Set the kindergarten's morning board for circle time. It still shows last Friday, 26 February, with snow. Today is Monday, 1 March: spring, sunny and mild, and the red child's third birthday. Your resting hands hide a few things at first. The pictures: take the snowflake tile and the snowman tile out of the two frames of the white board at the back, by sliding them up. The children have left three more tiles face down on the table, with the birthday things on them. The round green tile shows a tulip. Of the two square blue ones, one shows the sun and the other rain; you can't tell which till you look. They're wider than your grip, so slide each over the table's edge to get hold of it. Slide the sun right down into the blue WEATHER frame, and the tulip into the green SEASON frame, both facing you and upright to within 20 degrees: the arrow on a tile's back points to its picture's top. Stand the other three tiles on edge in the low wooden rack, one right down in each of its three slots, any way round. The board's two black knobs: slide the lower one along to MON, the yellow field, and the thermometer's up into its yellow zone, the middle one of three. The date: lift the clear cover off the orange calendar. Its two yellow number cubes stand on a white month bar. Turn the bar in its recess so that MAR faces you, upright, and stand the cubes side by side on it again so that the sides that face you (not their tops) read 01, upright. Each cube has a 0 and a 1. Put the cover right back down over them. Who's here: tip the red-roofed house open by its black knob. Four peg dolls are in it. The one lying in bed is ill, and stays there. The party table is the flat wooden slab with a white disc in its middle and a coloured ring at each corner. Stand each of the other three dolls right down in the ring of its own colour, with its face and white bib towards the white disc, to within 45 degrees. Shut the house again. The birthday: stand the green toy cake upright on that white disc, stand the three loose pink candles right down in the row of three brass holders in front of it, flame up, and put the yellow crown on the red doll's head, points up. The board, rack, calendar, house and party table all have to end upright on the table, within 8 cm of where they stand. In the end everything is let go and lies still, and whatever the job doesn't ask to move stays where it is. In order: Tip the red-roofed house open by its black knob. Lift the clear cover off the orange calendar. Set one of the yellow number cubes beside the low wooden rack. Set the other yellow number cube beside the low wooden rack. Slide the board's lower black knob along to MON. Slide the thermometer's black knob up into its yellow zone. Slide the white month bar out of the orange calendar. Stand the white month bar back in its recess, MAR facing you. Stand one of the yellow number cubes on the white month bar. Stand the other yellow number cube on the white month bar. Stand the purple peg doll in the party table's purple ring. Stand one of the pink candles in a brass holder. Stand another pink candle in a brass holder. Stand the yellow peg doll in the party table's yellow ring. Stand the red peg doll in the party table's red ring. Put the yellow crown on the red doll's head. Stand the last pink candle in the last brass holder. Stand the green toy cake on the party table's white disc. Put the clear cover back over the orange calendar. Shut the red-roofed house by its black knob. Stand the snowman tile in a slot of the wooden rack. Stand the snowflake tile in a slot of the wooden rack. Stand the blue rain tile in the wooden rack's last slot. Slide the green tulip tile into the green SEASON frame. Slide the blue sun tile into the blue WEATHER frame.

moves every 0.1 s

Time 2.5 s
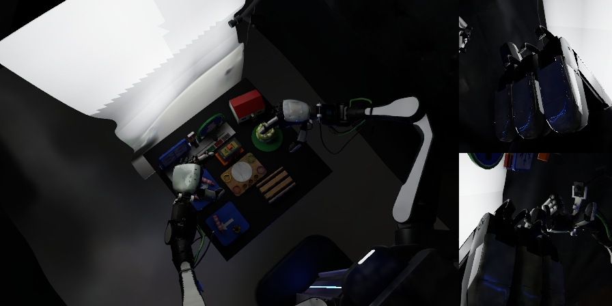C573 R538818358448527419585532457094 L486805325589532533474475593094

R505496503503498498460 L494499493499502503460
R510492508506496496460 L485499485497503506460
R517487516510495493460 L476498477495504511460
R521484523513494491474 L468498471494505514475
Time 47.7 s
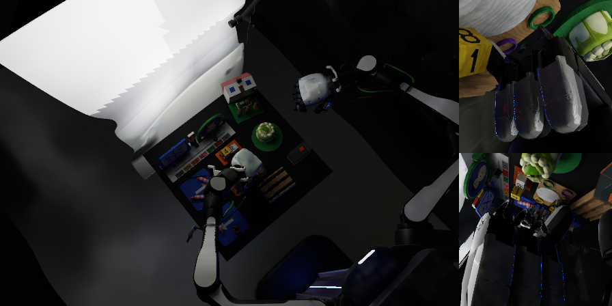C573 R566806379497579438600499495023 L514839327542581459555513582029

L499501500500499500483
L499501500500500500491
L499500500500500500491
L499500500500500500491
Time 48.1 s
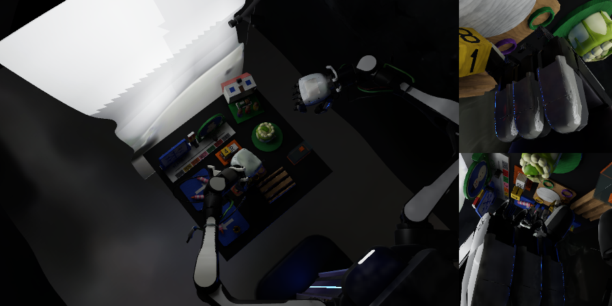C573 R566806379497579438600499495023 L514839327542581460555512583025

hold
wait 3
L499496500
L499492499
L500485499503502501490
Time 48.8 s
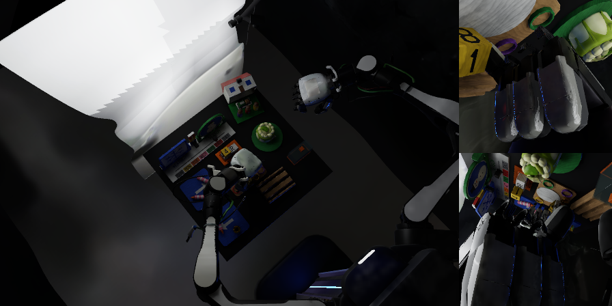C573 R566806379497579438600499495023 L514838327541581459556513582025

L502478500507503502490
L504482493512506503490
L505489486515509505490
L506495477514508505490
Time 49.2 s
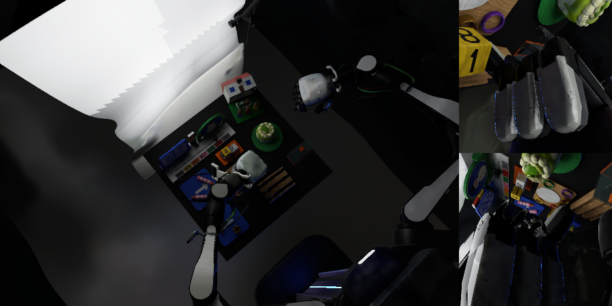C573 R566806379497579438600499495023 L516832326532590472564501577025

L506499473513508506490
L504502469511506507490
L504505467510505508490
L503510467506504507490
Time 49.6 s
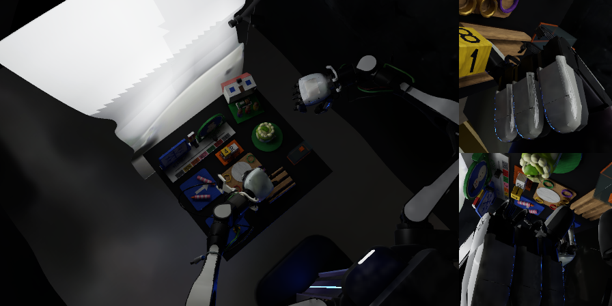C573 R566806379497579438600499495023 L518834316519597487572495569025

L503512470502502505490
L501512477501502505490
L501509483500501503490
L502508489
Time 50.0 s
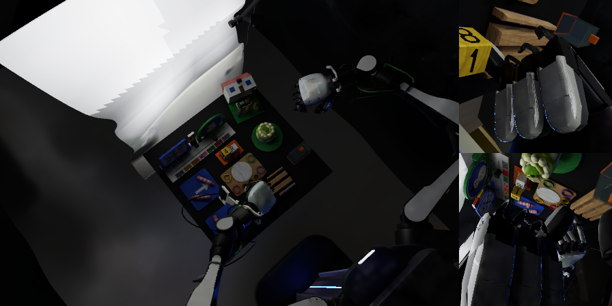C573 R566806379497579438600499495023 L518838309512599489574498567025

L502508493500500501490
L501508495
L502508496
L502508497499501500490
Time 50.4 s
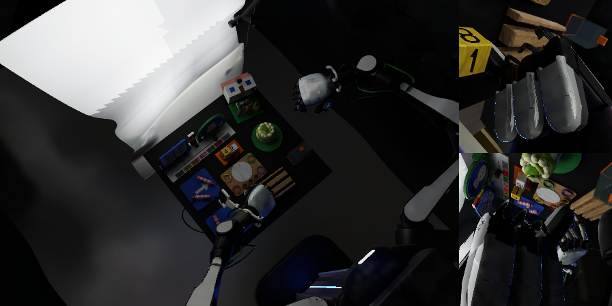C573 R566806379497579438600499495023 L518841307511599489574499567025

L503507498
L503505499
L503505500
L502503500
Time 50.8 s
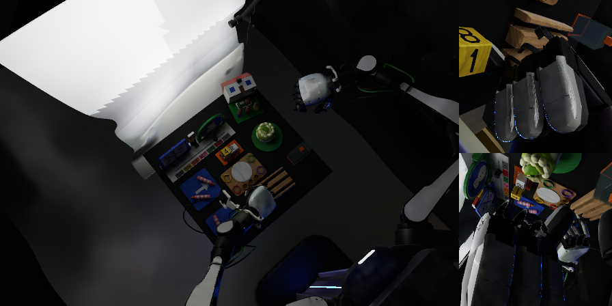C573 R566806379497579438600499495023 L518843306510599489575500567025

hold
hold
hold
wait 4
L501500500500500499516
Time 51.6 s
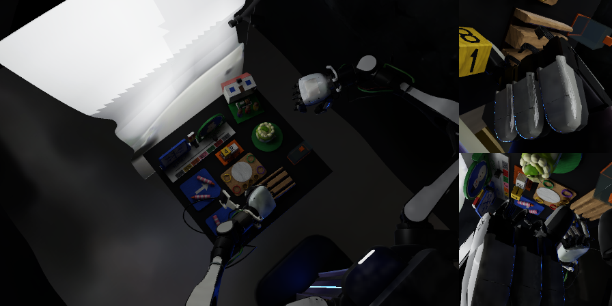C573 R566806379497579438600499495023 L518843306511599489575499567025

L501500500500500500516
L501501500500500500510
L500501499500500500508
L499501498499500500506
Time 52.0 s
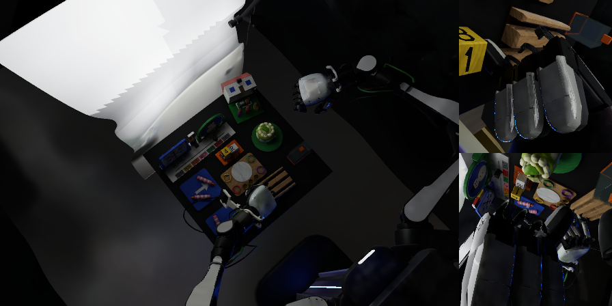C573 R566806379497579438600499495023 L519843307511599490575498566031

L499501498499500500505
L499501498
L499501498
L498496499
